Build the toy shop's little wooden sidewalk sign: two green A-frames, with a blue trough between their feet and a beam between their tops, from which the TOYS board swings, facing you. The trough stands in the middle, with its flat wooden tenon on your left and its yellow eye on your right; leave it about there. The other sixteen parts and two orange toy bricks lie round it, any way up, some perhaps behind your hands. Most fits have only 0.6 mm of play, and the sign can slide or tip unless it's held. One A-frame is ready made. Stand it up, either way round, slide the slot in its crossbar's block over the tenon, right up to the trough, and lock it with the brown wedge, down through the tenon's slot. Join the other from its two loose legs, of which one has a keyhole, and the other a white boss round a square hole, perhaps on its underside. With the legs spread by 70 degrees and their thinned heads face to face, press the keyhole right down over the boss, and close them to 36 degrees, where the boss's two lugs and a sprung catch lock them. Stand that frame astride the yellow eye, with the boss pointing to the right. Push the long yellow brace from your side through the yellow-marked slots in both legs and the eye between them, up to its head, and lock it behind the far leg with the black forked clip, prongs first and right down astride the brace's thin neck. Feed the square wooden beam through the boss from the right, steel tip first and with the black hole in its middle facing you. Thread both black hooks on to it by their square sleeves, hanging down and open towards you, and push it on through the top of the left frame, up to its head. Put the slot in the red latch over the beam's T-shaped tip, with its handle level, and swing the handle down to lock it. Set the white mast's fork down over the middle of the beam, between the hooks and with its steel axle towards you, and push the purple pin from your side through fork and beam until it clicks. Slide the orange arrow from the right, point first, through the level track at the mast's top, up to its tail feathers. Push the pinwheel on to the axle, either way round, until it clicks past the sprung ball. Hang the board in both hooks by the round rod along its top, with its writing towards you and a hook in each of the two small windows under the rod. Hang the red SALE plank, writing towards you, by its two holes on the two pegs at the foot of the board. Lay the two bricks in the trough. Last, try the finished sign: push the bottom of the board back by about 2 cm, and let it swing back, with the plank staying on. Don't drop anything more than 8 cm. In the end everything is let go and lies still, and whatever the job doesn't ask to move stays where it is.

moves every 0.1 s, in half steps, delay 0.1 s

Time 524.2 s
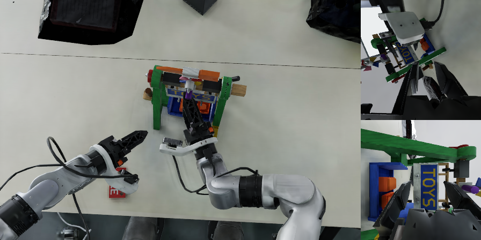C577 R500684298466503594500400503067e552660245 L479685279564555554445582482035e421641222

R489500461 L469540446443516533515
R494500480 L467530443442518531506
R499502494 L465518445449526535500
R498504496 L465512445453532534500
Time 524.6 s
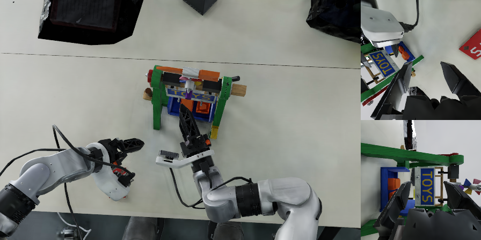C577 R499683292466503594500400503067e551662245 L473692271552581527427559465055e422642226

R497504494 L464516453459536538500
R497504494 L462522459463538541500
R498504496 L467526467468542543500
L467528471472542545500
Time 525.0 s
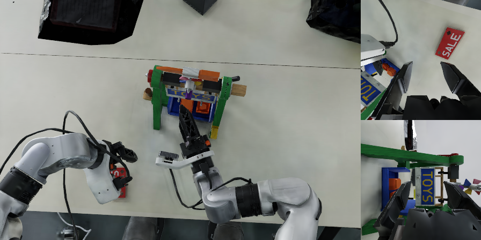C577 R498684292466503594500400503067e551662245 L468695264533594497409532474055e425646232

L470524477476538542500
L470520481477536540500
L479512488484524527500
L485508491489516517500e516486523
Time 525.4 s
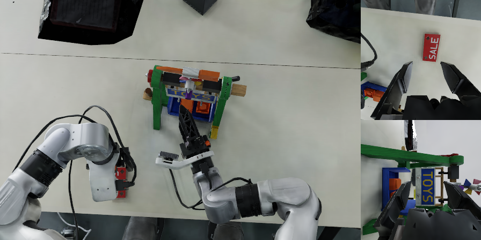C577 R498684292466503594500400503067e551662245 L464699261507598480400506494055e430649240

L492504497495506508500e507484511
L498504496496504502500
L500504496
hold
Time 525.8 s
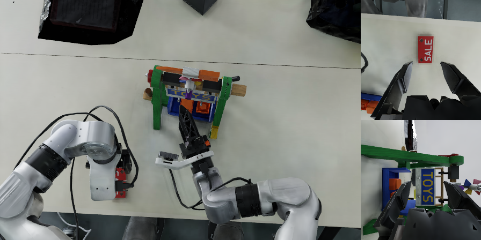C577 R498684292466503594500400503067e551663245 L462700260500597476400500499055e432647242

hold
hold
L504498502
L504498502
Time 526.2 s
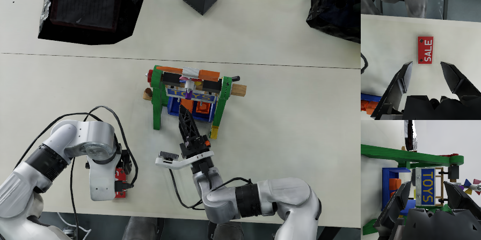C577 R498684292466503594500400503067e551663245 L462700260500597476400500499055e432647242

hold
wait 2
L502514498
L502528496
L499538494
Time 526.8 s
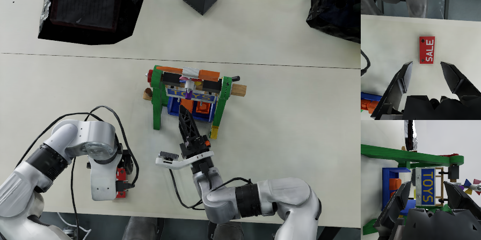C577 R498684292466503594500400503067e551663245 L463701259501597476400501499055e432648242

L498534496
L496528498e505494506
L496518500e505484508
L492518497
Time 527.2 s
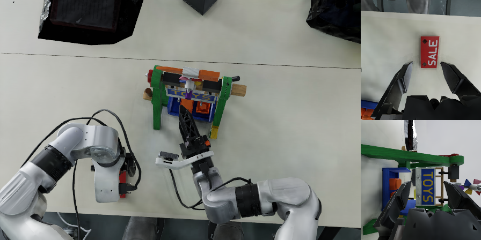C577 R498684292466503594500400503067e551663245 L464705259502597477400502499055e432649243

L491520491496498504500
L493520495
L495520494
L496520496
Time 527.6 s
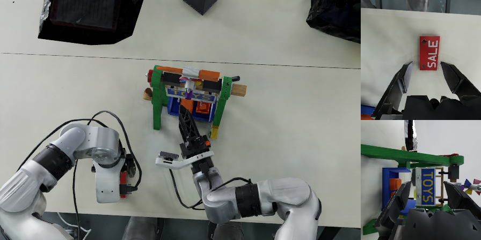C577 R498684292466503594500400503067e551663245 L463708258501597476400501499055e433648243

L496514496
L496510498
L496506498
L496504498e502492502
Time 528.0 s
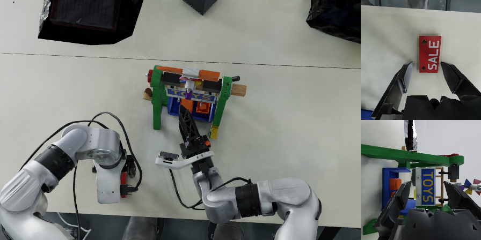C577 R498684292466503594500400503067e551663245 L463710258501597476400501498055e433649243

L496504496e500492502
L494504497
L494502499
hold
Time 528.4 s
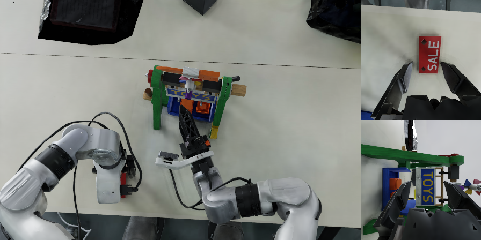C577 R498684292466503594500400503067e551663245 L463710258501597476400501498055e433649244

L498500500500500502460
L498500498500500500460
L502500500500500500460
L502500500500500500462
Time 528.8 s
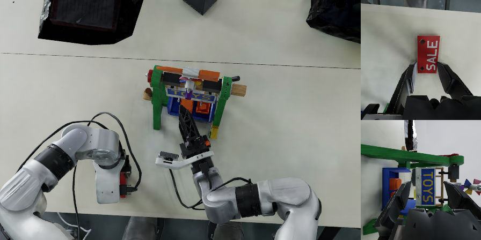C577 R498684292466503594500400503067e551663245 L462710258500597476400500498038e433648244

L502500500500502500462
L502500500500502500462
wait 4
R512502495492502521500 L502474502
R521504490486504541500 L502446504
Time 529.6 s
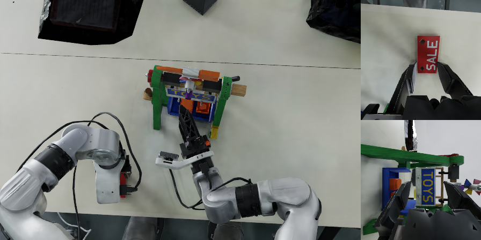C577 R499684292466504594501400504067e552663244 L462710258500597476400499499038e433648244

R531498487483506558500 L516450497499484488490
R529486487487506561500 L527472486498468476490
R535478483489504563500 L543492490503454466490
R536474479494502565500 L552500501509448461490
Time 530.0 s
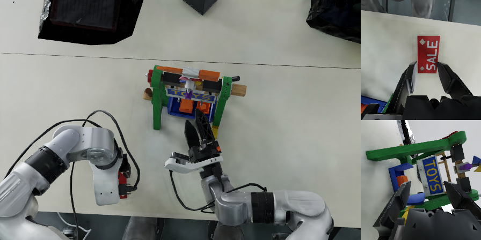C577 R505686289470505595531406514067e560666237 L464704257509597476401506488038e431645241

R550460470505496562500 L556498521519448460490
R557446461517492559500 L553494537525448462490
R583452459524496522500 L555482553531452461490
R595468460521498492500 L558476561535454461490
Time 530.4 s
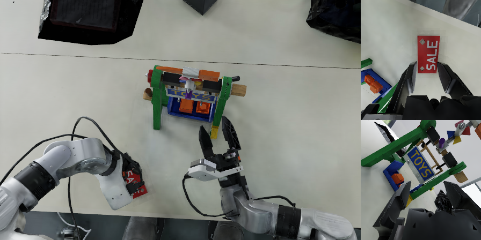C577 R517681284471493596558419512067e570665227 L473704260536593491413530461038e426644235

R564484472513500483500e540464450 L560464563539458460490
R521494482505498493500e516490473 L562458563539458460490
R493492495 L563452559541460458490
R498492500 L563450555541460458490
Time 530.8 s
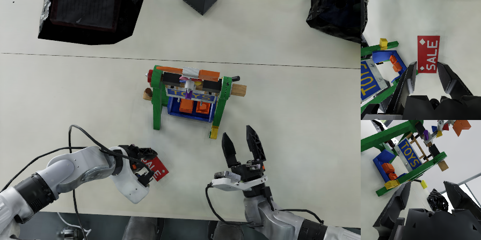C577 R527679280471489595553416506067e577660219 L484699269556580521436558450038e425644232

R498496498 L559450551541460460490
L553452552541460460490
L537464555543458462490
L523470560545456466490
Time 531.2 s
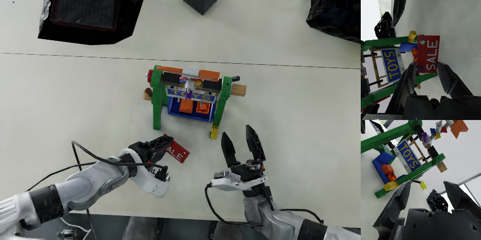C577 R526678280471487595554416506067e577660219 L494692276565557550465581453038e426650233

L511480561548456472490
L505486560550456478490
L502492548555458483490
L499494536559458487490
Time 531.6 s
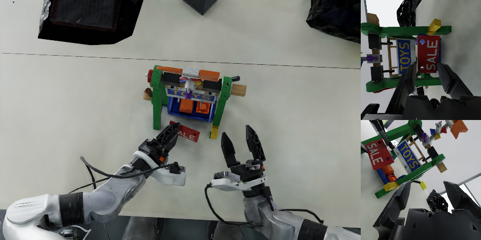C577 R526678280471487595554416506067e577660219 L498690285557530577492595469038e432663235

L503490530554466493490
L503486530548474498490
L503488538530484501490
L506492542516494501490
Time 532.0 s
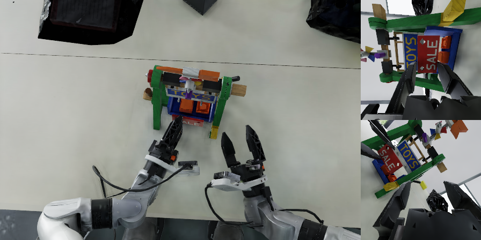C577 R526678280471487595554416506067e577660219 L500690290542504591501600495038e442675234

L503492536506498501490
L504492526
L503494512
L503494506
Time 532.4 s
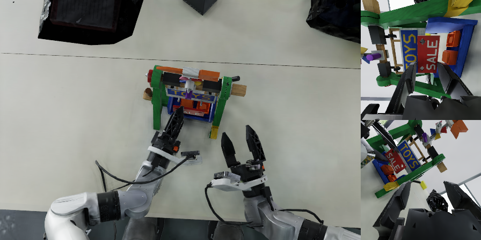C577 R526678280471488595554416506067e577660219 L500690295539501592500600499038e444676236

L502492502
L502490502
L502490502
L502492500
L502494500
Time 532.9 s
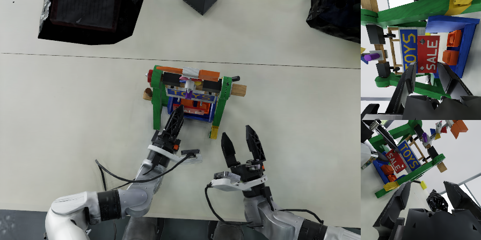C577 R526678280471488595554416506067e577660219 L500690296539501592500600499038e445676236

L502494498
L502496498
hold
hold
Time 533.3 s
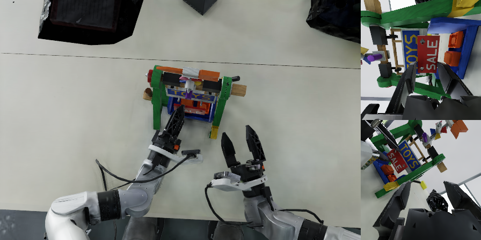C577 R526678280471488595554416506067e577660219 L501689296540500592500600500038e445676236

hold
L498500502
L498500504
L496500504
L496500504
L496502504
L498502504
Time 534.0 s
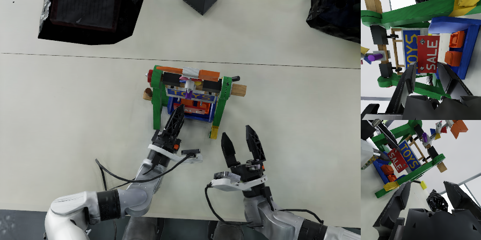C577 R526678280471488595554416506067e577660219 L501689296540499592500600500038e445676237

L498502504
L498502502
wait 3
L498502504
L499502506
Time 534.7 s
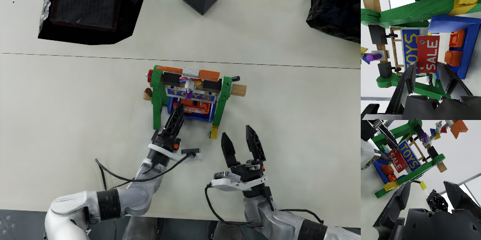C577 R526678280471488595554416506067e577660219 L501689296540500592500600500038e445675237

L501500508
L501498510
L503498512
L505500512
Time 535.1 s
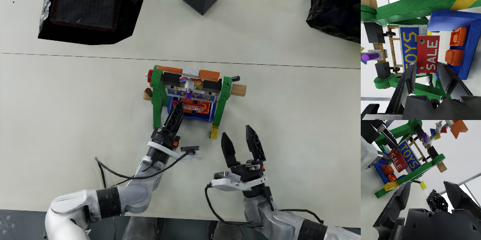C577 R526678280471488595554416506067e577660219 L500689298539500592500600500038e445675237

L505500510
L505500510
L503500510
L503502510
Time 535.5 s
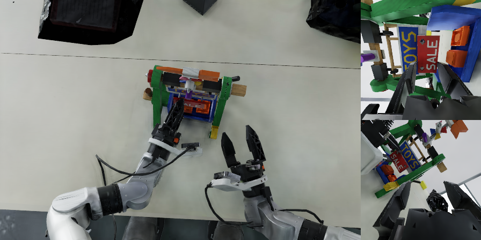C577 R526678280471488595554416506067e577660219 L501689300539500592500600500038e445675238

L503500506
L504498504
L504496502
L504498500
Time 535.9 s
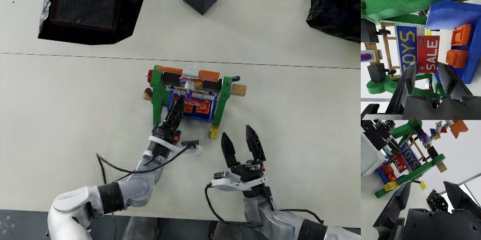C577 R526678280471488595554416506067e577660219 L501690301539501592499600499038e446675238

L502498500
hold
hold
hold
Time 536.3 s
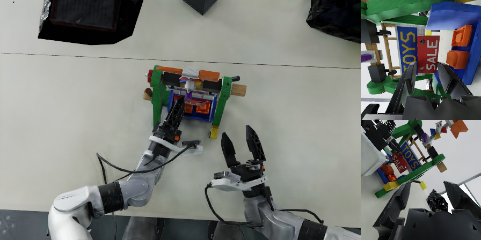C577 R526678280471488595554416506067e577660219 L501690301540500592500600500038e446675238

hold
L502498500
hold
L502496500
L502496498
L504494498
L504494498
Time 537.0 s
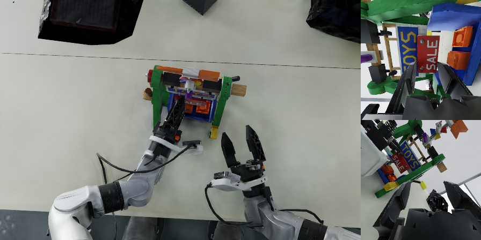C577 R526678280471487595554416506067e577660219 L501689301540500592500600500038e446675239

L504496500
L504496500
L504496498
hold
hold
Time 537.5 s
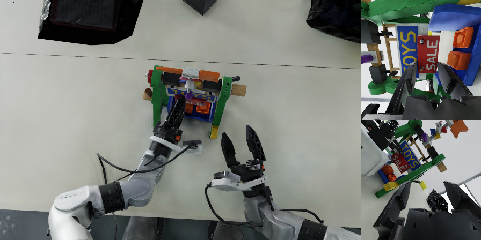C577 R526678280471487595554416506067e577660219 L501689301540500592500600499038e446675239

hold
hold
hold
hold
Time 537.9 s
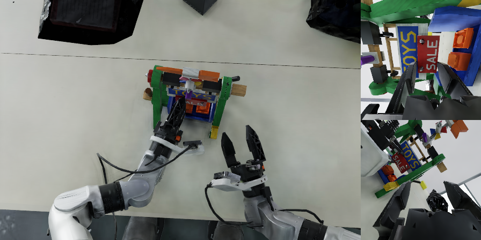C577 R526678280471487595554416506067e577660219 L502689301540500592500600500038e446675239

hold
L498500500500498500524
L498500500500498500524
L500500500500498500521
L502502500500500500505
hold
